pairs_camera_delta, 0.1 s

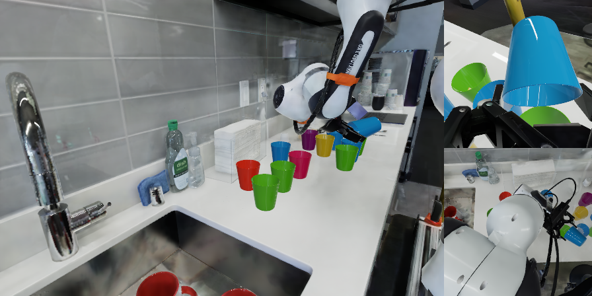R 467 -52 851, 88 28 38, 16 57 -81, 78. Camera 375, -4 -95 -31

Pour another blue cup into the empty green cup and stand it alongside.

position x=-12 y=+3 z=+12 rotation rx=+2.8 ry=+2.3 rz=-10.3 grip=-41
